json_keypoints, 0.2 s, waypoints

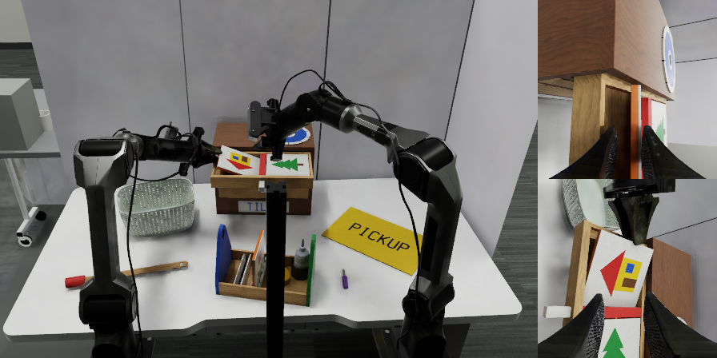R 364 18 332, 54 54 -64, 75 3 66, 29. L 467 128 237, 42 -84 -35, -3 -40 92, 18. Camera -657 28 870, 84 -3 -54, -4 -100 0
{"right": {"points": [298.2, -47.0, 409.2, 345.1, 17.2, 316.0, 382.0, 18.7, 348.5]}, "left": {"points": [416.2, 228.7, 278.9, 466.2, 120.7, 254.4, 467.4, 135.6, 220.0]}}

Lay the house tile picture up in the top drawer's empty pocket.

{"right": {"points": [298.2, -47.0, 409.4, 344.8, 17.3, 316.1, 382.1, 18.7, 349.0]}, "left": {"points": [416.1, 239.7, 284.6, 464.8, 131.3, 259.4, 466.4, 146.3, 225.4]}}
